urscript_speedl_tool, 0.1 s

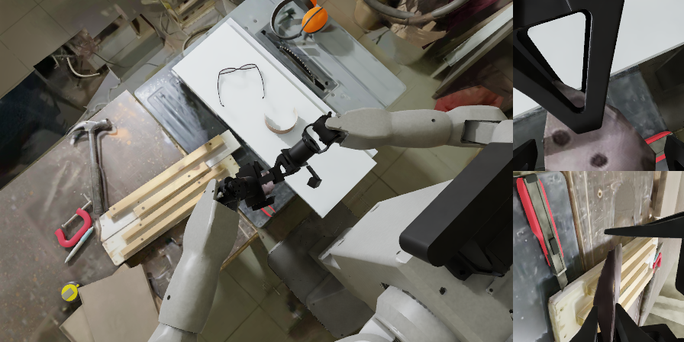R 54 1011 184, -66 55 -51, -48 -83 -28, 11. L 30 1023 164, 52 82 23, 35 4 -93, 85. Camera 1152, 0 98 19, 100 0 0

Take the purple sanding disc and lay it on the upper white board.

speedl(in_tool([-0.011, 0.013, 0.000, -0.02, -0.01, -0.02]), a=5) # right
rq_move(255) # right
speedl(in_tool([0.000, 0.000, 0.000, 0.00, 0.00, 0.00]), a=5) # left
rq_move(0) # left
